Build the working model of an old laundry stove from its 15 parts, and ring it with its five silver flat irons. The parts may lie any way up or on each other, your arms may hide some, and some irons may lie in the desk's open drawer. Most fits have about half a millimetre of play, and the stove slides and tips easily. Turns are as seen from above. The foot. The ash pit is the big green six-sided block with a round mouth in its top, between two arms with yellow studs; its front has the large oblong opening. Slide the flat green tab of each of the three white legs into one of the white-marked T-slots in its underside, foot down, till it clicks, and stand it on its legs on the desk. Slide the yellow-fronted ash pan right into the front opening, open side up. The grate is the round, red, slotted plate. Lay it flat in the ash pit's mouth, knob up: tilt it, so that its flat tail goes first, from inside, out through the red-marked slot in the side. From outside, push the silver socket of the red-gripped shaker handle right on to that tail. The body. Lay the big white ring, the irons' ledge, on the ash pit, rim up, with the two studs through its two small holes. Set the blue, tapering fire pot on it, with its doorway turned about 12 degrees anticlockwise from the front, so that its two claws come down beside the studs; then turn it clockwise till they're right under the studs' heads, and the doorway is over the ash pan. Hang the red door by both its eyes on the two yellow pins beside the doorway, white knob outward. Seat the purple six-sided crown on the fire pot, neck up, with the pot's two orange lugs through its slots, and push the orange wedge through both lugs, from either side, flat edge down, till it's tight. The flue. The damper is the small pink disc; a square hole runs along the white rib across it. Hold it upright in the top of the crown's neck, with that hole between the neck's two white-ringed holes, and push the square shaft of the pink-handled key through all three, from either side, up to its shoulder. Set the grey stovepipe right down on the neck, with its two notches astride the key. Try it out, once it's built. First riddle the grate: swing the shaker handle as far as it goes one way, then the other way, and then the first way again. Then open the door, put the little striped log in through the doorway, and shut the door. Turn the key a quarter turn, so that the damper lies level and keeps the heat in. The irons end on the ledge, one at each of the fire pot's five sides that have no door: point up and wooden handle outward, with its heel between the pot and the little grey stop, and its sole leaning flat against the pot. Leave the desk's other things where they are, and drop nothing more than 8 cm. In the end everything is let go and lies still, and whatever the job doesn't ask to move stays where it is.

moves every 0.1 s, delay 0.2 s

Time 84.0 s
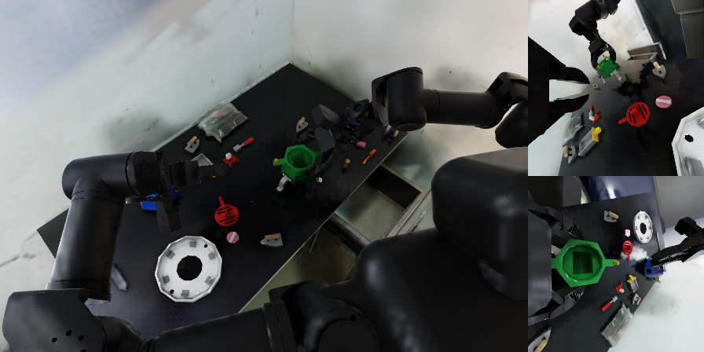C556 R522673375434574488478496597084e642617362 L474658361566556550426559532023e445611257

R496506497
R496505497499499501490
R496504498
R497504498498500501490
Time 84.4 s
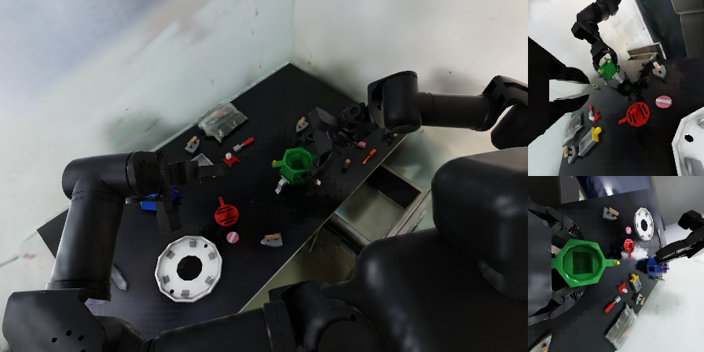C556 R522677375434574488479498598084e641619362 L474658361566556550426559532023e445611257

R497504496
R496501496
R496499497
R497497497
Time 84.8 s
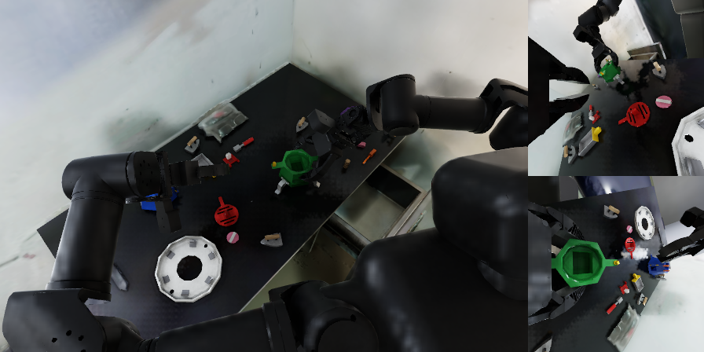C556 R522679375434574487480499598084e641620362 L474658361566556550426559532023e445611257

R497498497
R497498497
R497498497
R497497497
R497497497
R498498498
R498498499
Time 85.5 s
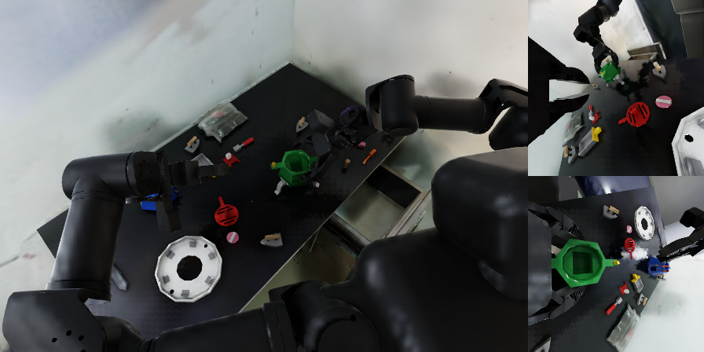C556 R521679375434574487480499598084e641620362 L474658361566556550426559532023e445611257

R499499499
hold
hold
hold
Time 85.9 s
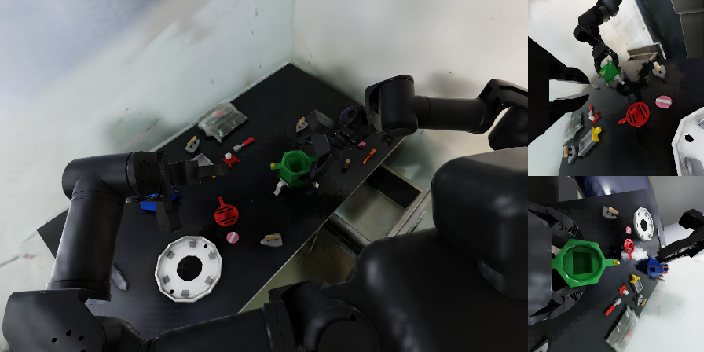C556 R521679375433573486480500598084e640620362 L474658361566556550426559532023e445611257

R499502501
R498504501
R499507500
R500507499
R500506500
R500504501
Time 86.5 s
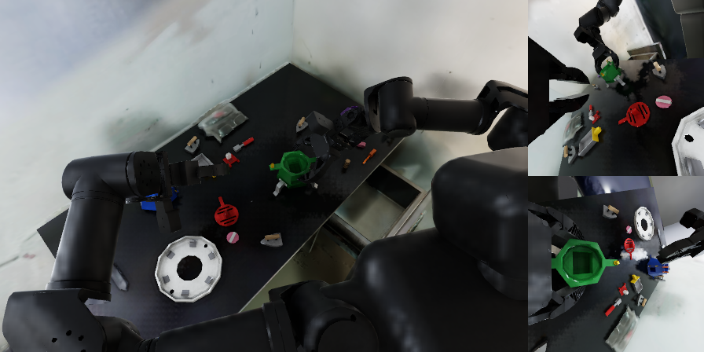C556 R520680375433573486479499598084e640621362 L474658361566556550426559532023e445611257

R500503500
R501502500
R501502500
R501502500
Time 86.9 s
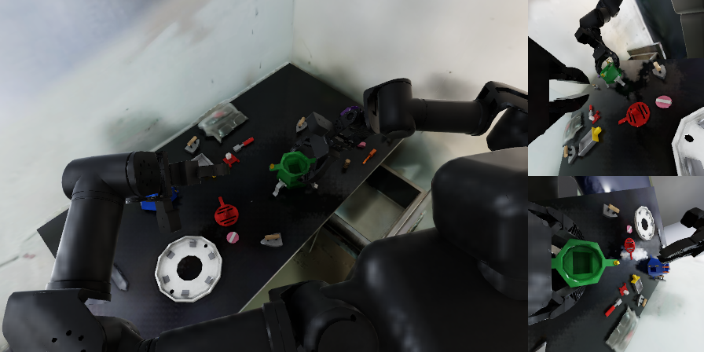C556 R520681375433573486479499598084e640621362 L474658361566556550426559532023e445611257

R501502500
R501502500
R501502500
R501502500
R500502500
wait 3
R500501499500500500514
R499499500500500500512
R499499500500500500510
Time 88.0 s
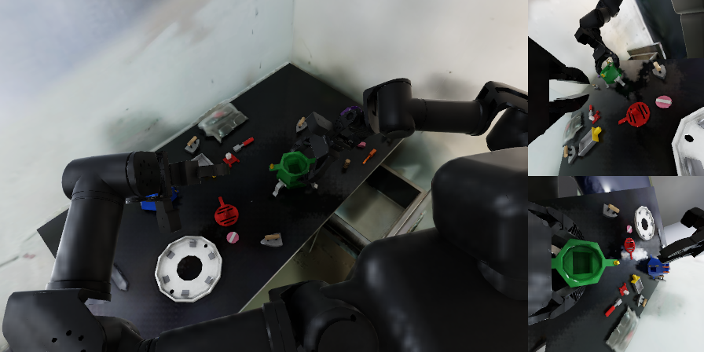C556 R520681375433573486479499598084e640621362 L474658361566556550426559532023e445611257

R500500500500500500506
R504497501
R507494501
R511491502
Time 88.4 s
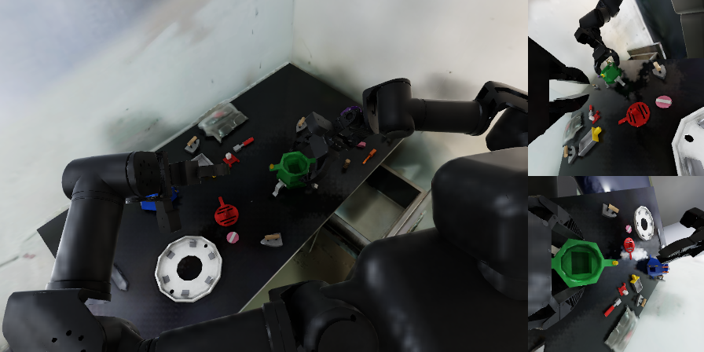C556 R519681375433573486479499598095e640621362 L474658361566556550426559532023e445611257

R513489502
R513488503
R513488503
R513489503
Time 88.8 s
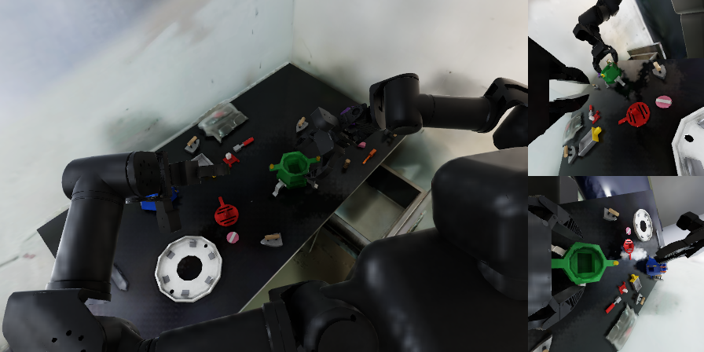C556 R523677375433573486479499598095e643619362 L474658361566556550426559532023e445611257

R513489503
R513489502
R513489502
R509493502
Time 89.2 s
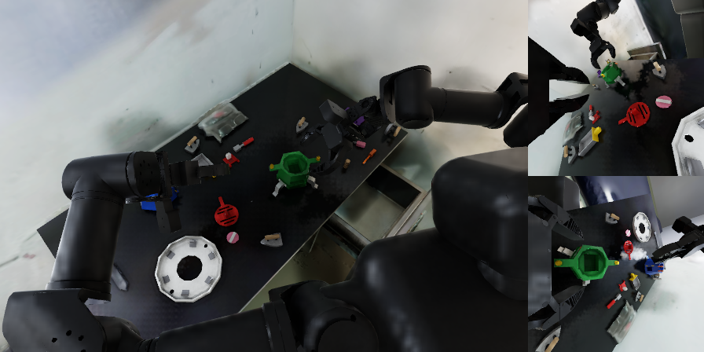C556 R527672377433573486479499598095e647616362 L474658361566556550426559532023e445611257

R504498501
R502501499
R502501499
R502501500
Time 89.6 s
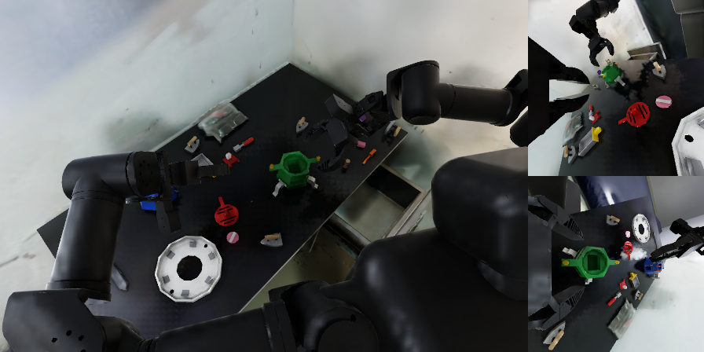C556 R530669377433573487479499598095e650615361 L474658361566556550426559532023e445611257

R502501500
R502501500
R502501500
R502501500
R502501500
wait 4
R514495502500505502500 L498504503495498502500
R527490503500511504500 L496508506490495503500
R534488504500513505500 L495508508488494503500
R533488501500511505500 L493509507488494504500
R529490502500510504500 L494509506489495504500
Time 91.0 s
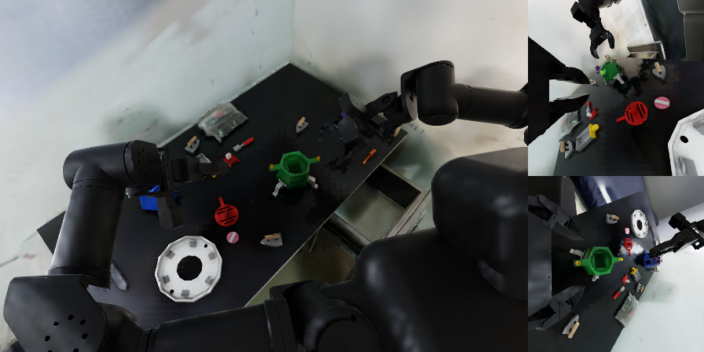C556 R537667378429570494490498600095e659615358 L474660363562563547423559523023e445609262

R528490502500510505500 L495509505489494504500
R530488502500511506500 L494510506489493504500
R530490503500511506500 L494510505490494503500
R528489502500510506500 L493512506488492505500
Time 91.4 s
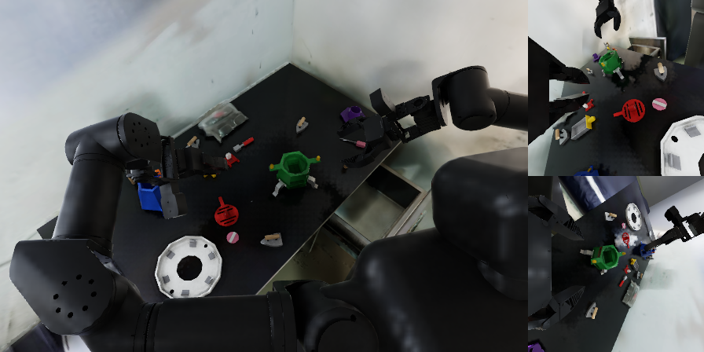C556 R550662380424565506507498600095e674616350 L472662366554573541418557507023e446604271

R531490502500510506500 L492514507485490506500
R518494501500506504500 L492514508485490507500
R505499499 L490515507485489508500
R498499498 L490515507486489508500
